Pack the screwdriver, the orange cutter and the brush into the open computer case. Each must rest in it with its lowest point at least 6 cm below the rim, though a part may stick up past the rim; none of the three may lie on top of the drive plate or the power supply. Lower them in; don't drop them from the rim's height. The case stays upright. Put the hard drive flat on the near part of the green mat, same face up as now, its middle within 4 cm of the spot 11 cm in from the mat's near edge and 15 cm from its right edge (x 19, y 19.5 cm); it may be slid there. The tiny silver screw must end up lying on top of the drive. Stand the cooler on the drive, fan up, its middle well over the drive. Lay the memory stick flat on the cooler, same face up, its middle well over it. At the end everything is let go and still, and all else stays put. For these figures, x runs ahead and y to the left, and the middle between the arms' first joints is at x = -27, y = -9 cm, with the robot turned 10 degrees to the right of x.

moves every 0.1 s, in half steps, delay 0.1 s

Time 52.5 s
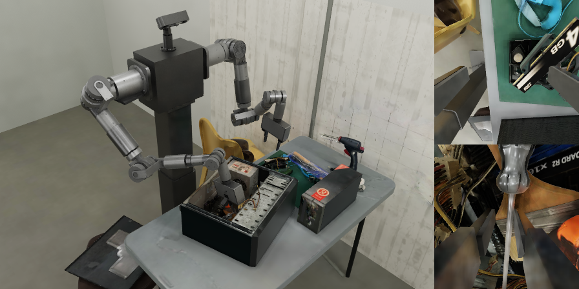C535 R520835593525595484442528576018e424782615 L570815701490599508568513427079e548793744

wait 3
R500480500
R500462500
R503434499
R503412499
R505392498
R505380498
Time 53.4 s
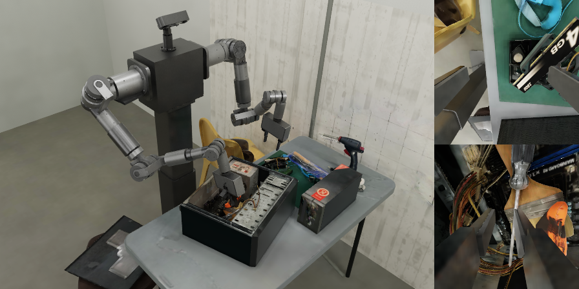C535 R518820593524596484442527577018e428778613 L570815701490599508568513427079e548793744

R508380496e542450469
R507384498e542446469
R506412496
R508442496
R503472499
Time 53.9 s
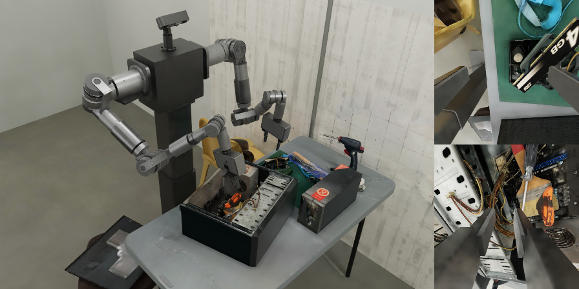C535 R519793593525596484442528576018e436767607 L570815701490599508568513427079e548793744

R502492501
hold
hold
hold
R500500500500500500540
R500500500500500500540
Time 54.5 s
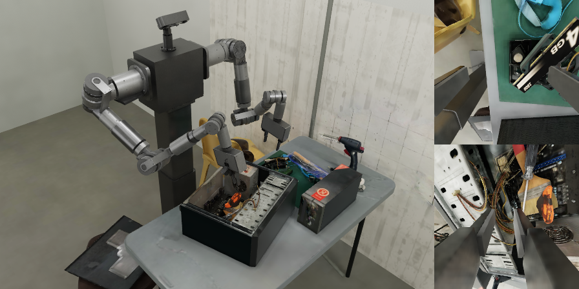C535 R520791593525595484442528576038e438766606 L570815701490599508568513427079e548793744

R500500500499500502540
R500500500500500500522
R500500500500500500506
hold
hold
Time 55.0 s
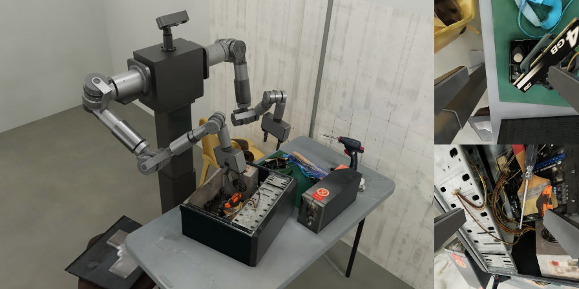C535 R520791593525595484442528576079e438766606 L570815701490599508568513427079e548793744

hold
hold
hold
hold
hold
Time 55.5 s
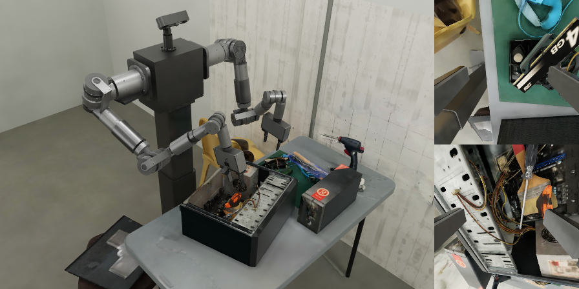C535 R520791593525595484442528576079e438766606 L570815701490599508568513427079e548793744

hold
hold
hold
hold
hold
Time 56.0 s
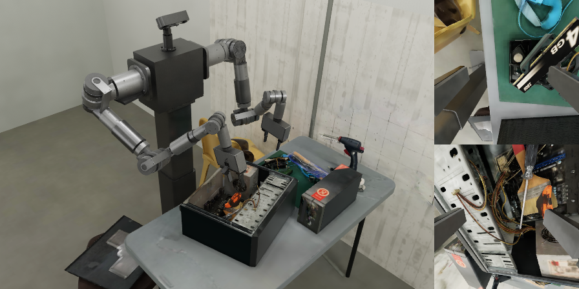C535 R520791593525595484442528576079e438766606 L570815701490599508568513427079e548793744

done
